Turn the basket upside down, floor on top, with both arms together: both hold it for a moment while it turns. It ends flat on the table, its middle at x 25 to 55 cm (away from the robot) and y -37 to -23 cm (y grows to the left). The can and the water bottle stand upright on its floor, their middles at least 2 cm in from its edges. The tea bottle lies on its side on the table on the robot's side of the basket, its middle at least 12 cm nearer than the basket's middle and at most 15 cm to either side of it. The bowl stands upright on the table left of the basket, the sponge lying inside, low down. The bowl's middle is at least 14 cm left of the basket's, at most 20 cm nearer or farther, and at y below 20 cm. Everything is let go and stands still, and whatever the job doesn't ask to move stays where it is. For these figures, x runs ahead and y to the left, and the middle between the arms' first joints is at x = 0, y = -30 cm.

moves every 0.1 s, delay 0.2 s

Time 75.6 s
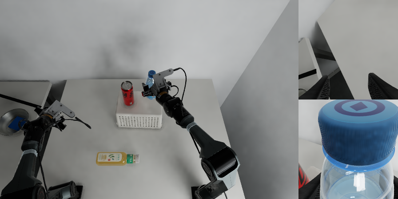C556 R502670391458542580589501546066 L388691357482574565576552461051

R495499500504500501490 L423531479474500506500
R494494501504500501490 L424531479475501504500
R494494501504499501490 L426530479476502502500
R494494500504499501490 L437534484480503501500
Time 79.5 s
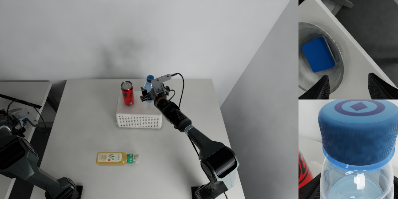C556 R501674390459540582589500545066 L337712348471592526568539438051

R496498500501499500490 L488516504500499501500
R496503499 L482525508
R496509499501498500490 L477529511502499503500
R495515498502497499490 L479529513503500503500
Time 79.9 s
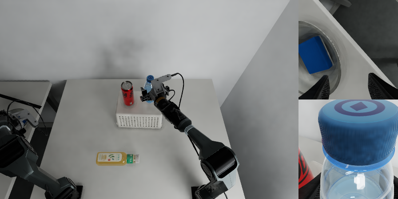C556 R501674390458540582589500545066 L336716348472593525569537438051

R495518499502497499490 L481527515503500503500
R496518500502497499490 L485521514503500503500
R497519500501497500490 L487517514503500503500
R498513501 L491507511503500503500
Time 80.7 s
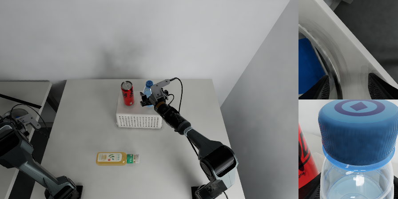C556 R500681388455539580587499549068 L329732352471593524568538437043

R501507503 L497494505503499502484
R501507503 L498494505502499501495
R501508502 L497494505502499501495
R502508502 L497494504503499501495
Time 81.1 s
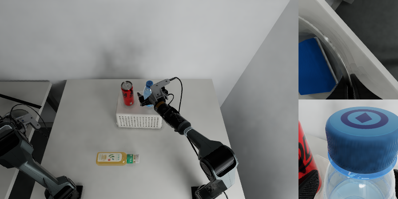C556 R500680388454537580587499550093 L329732352471592525568539437006

R507505493 L497480505503499502495
R512501484 L497466506503499503495
R521495470497502499500 L516457508503504503495
R527491460497503499500 L534452509503509504495
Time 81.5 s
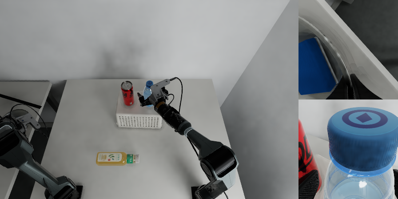C556 R500679387454537581587499550093 L329731352471593524568538437006

R526492461496503498500 L559463512503515504495
R521496465496503497500 L576479512501520503495
R516499471494502497500 L584489511501522502495
R514501473493501497500 L584491513502522503495
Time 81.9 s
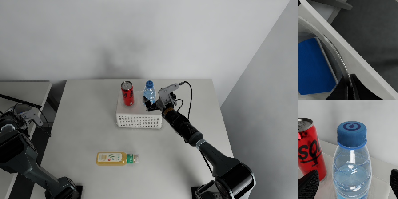C556 R508670375455535582588499548093 L341720353473592528562539432006

R511505479492500497500 L583490514504522503495
R508509484492499498500 L582490514505522502495
R503515492493498497500 L581491514505522501495
R500518498494499497500 L580493513504521500495
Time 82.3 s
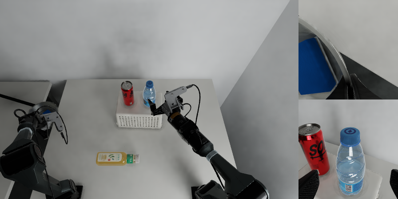C556 R513664366456535582588500547093 L370719354481592533542538417006

R499521502494500497500 L567504512504517499495
R499521503494500497500 L553514511503514499495
R499521503495500497500 L532521509503508500495
R499520503495500497500 L518523508503504500495
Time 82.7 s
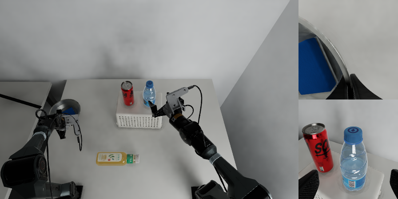C556 R513663364454536581587501549093 L395718356490592538522539411006

R500520504495500497500 L508517507503501500495
R499519504495500497500 L504509507
R499518504495500497500 L502503507
R499519504495501497500 L502501507
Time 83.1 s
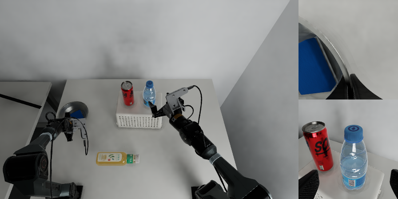C556 R513663364454537581587501549093 L401724356492592539517540410006

R499519504495501497500 L502501506
R499518504495501498500 L502502506
R498518503495500497500 L502502506
R498518503495500497500 L502502506
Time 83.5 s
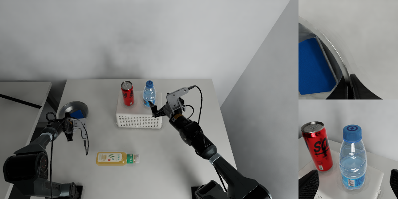C556 R514663364455537581588501548093 L401724356492591540518541410006

R498518503496499497500 L502502506
R498518503496499497500 L502502506
R498518503496500497500 L501501505
R499518504495500498500 L501500503
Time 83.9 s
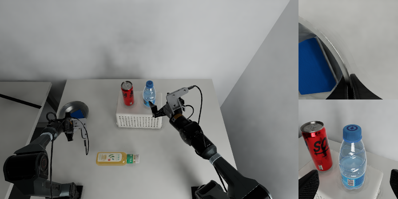C556 R513663364455537581587500549093 L401725357492591540517541410006

R499518504495501498500
R499518504495500497500
R499518504495501498500
R499518504496500497500
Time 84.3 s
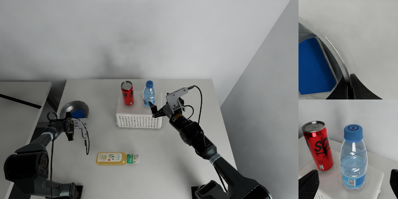C556 R513664364454537581587501549093 L401725357492591541517541411006

R499518504495500498500
R498517504496500497500
R498518504496500497500
R499518504495501498500
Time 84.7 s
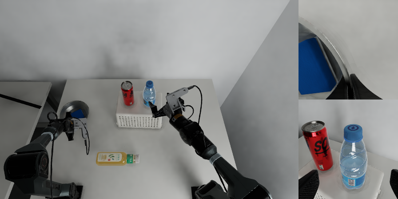C556 R513664364454537581587501549093 L401725358492591541517542411006

R499518504495500497500
R498518504495500497500
R498518504496500497500
R498517504496500498500
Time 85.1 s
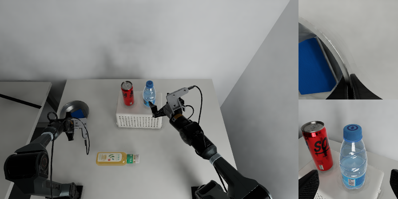C556 R513664364454537581587501549093 L401725358492591541517542411006

R498517504495500498500
R498517504496500497500 L498504500
R499518504496500497500 L497509500
R499518504495500498500 L496513499
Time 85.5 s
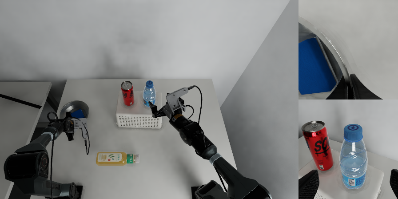C556 R513664364454537581587501549093 L401725358492591541517542411006

R499518504496500497500 L495516497
R499517504496501498500 L494516496
R499518504495501498500 L494515496499499500495
R499517504495501498500 L496510496
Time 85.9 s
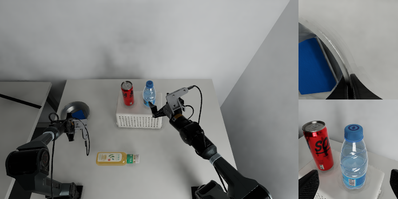C556 R513664364454537581587501549093 L401729358492591541515542411006

R498517504496500497500 L497506497
R498517504496500497500 L497503497499499500531
R498517504496500497500 L497502497499499500531
R497517504496500497500 L498502496499499500522
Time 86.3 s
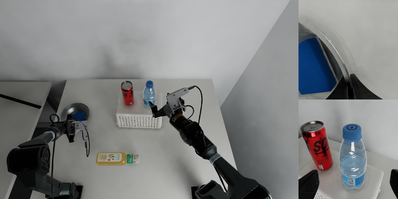C556 R514664364455537581588502548093 L400731358492591541515542411010

R497517503496500497500 L498502496
R497517503496500497500 L498502495
R497517503496499497500 L498502495
R497517503496499497500 L498502495
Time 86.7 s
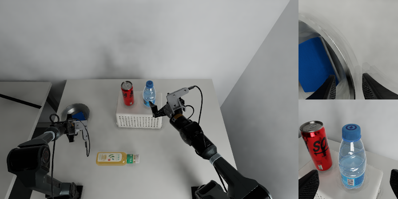C556 R514664364455537581588501548093 L400731358492590542515543411036

R497517503496499497500 L500491490
R497517503495500498500 L502480485
R498517504495500498500 L504464474
R498517504495500498500 L507454467497499499500
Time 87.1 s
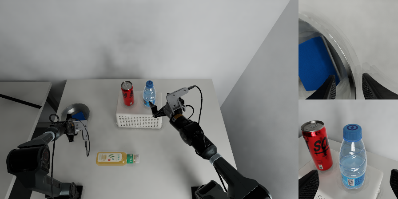C556 R514664364455537581587500549093 L400729358491590543516544411036

R498517504496500498500 L510456458496500499500
R498517504496500498500 L511463454495500499500
R498517504496500497500 L510476458495500499500
R498517504496500497500 L508486464495499499500
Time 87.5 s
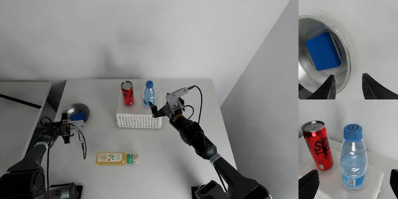C556 R513664364454537581587501549093 L402714350491589544516545412036

R498518504495500498500 L505498476495500499500
R498518504495500498500 L503505484495500499500
R498517504496500498500 L501509489495500499500
R499517504496501497500 L501509491495500499500
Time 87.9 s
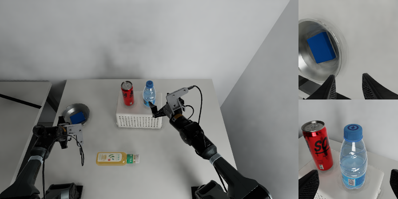C556 R513664364454537581587501549093 L404706342492589545516546413036

R499517504496501497500 L501509492495500500500
R499518504495501498500 L501509492495500500500
R497517503496500498500 L501509492495500499500
R497517503496499498500 L500509492495500499500
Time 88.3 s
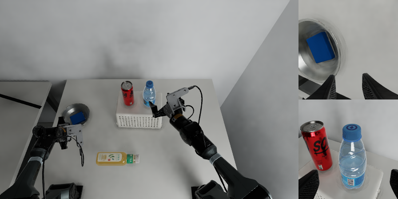C556 R514664364455537581588501548093 L404706341492589545516546413036

R497517503496499498500 L500509492495500499500
R497517503496500497500 L500509492495500500500
R498517504495500498500 L500509492494500500500
R498517504495500498500 L500509492495499499500
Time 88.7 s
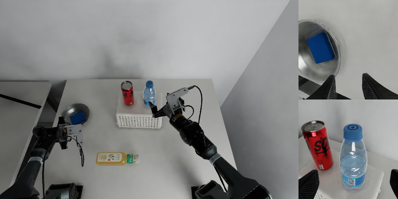C556 R513664364454537581587501549093 L405706341492589545516546413036

R498517504496500497500 L500509492495500499500
R498517504496500497500 L500509493495500499500
R498517504496500498500 L500509493495500500500
R498517504496500498500 L500509493495500499500
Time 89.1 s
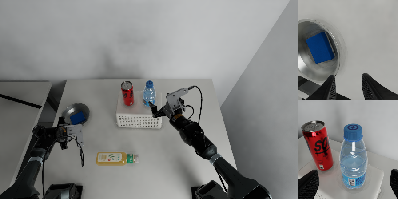C556 R513664364454537581587501549093 L405706341492589545516545412036

R498517504496500497500 L500509493495499499500
R498517504496500498500 L500509493495499499500
R498517504495500498500 L500509493495499499500
R498517504496500497500 L500509493495499499500
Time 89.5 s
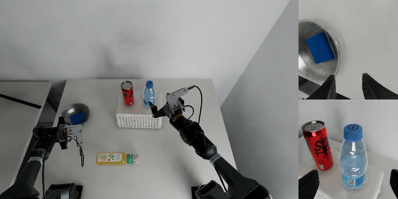C556 R513664364454537581587501549093 L405706341492589545516545412036

R498517504496500498500 L500509493495500499500
R498518504495501498500 L500508493495500500500
R498517504496501497500 L500507495496500500500
R498517504496500498500 L500506496497500500500
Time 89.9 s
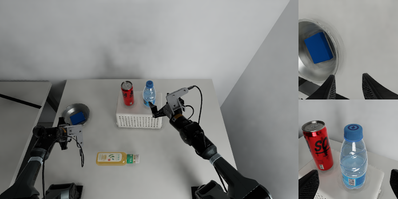C556 R513664364454537581587501549093 L405706341492590544516544412036

R497517504496500497500 L500506497
R497517503496499497500 L500506497
R497517503495500498500 L500505497
R497517504496500498500 L500505497
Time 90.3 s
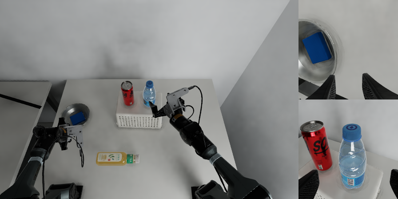C556 R514664364455537581588501548093 L405707340492590543516544412036

R497517504495500498500 L500505497
R497517504496500497500 L500505497
R497517504496500497500 L500505497
R497517504496500497500 L500505497
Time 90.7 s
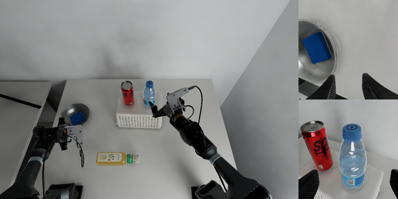C556 R514664364455537581588501548093 L405707340492590543516544411036

R497517503496499497500 L500504498
R497517503496499497500 L500502499
R497517503496499498500
R497517504495500498500
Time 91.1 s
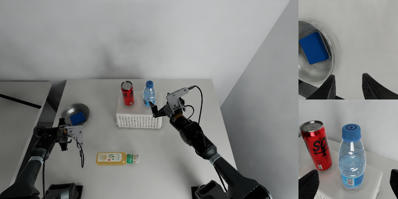C556 R514664364455537581588500548093 L405708339492591541516542411036

R498517504495500498500
R498517504495501498500
R498517504496500497500
R498517504496500498500
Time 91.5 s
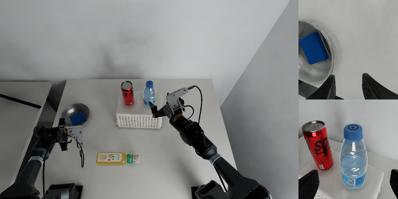C556 R513664364454537581587501549093 L405708339492591541516542411036

R498517504496500497500
R498517504496500497500
R498517504495500498500
R498517504495500498500
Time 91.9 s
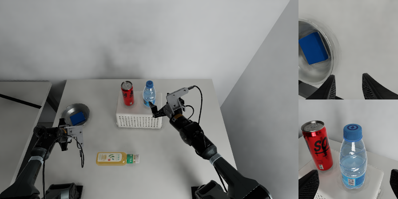C556 R514664364455537581587501549093 L405708339492591541516542411036

R498517504496500498500
R498517504496500497500
R498517504496500497500
R498517504496500498500
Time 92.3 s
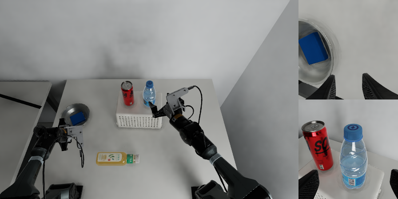C556 R513664364454537581587501549093 L405708339492591541516542411036

R498517504496500498500
R498517504496500497500
R498517504496500498500
R498517504495501498500
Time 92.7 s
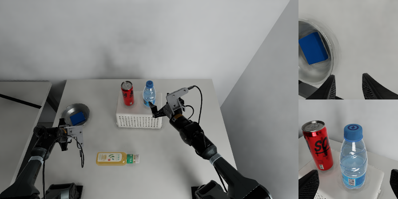C556 R513664364454537581587501549093 L405708339492591541516542411036

R498517504496500498500
R498517504496500498500
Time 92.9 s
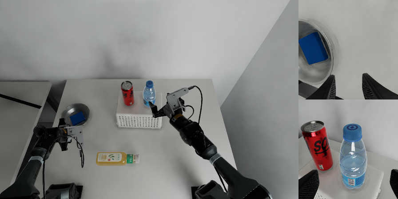C556 R514664364455537581587501549093 L405708339492591541516542411036

done
